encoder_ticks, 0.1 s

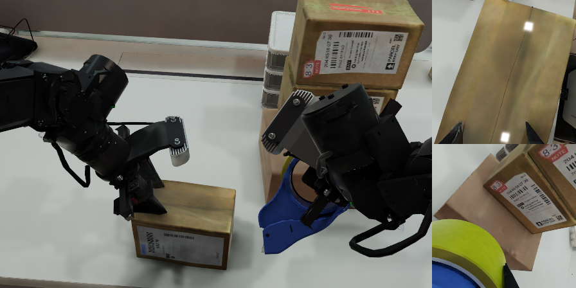R joints 49 69 62 -38 39 -25, 295 -135 226, 82 -2 -57, 47 -55 69, 21. L joints -22 92 69 -45 27 51, 302 99 112, 10 -54 -83, -98 -21 2, 48. Camera -117 10 623, 73 1 -69, 5 -100 3
2607,2838,2752,1614,2496,1763,21,1801,3096,2834,1531,2354,2628,48

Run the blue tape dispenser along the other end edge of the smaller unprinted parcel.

2497,2862,2793,1564,2381,1799,0,1799,3105,2814,1515,2333,2626,49
